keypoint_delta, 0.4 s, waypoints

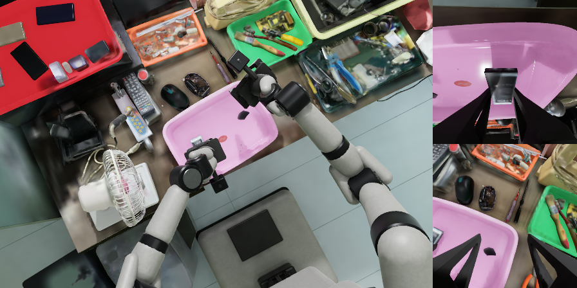R 65 979 305, -46 82 35, 62 1 79, 77. L -47 1070 119, -14 96 25, -90 -1 -44, 35. Camera 1102, 0 99 13, 100 0 0

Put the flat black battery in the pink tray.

R500500499497501499504499505 L501511503516500508488499495
